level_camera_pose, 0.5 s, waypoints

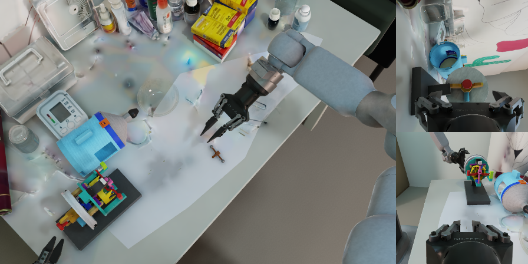R 23 1162 424, -68 48 -56, -64 0 77, 23. L -330 1162 168, 37 -5 93, 9 -99 -9, 101. Camera 1280, 0 94 35, 100 0 0
R506790356432548444436500577023 L418790292537495593509401491101

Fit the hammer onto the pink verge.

R518799361431548445437500578022 L418790292537495593509401491102
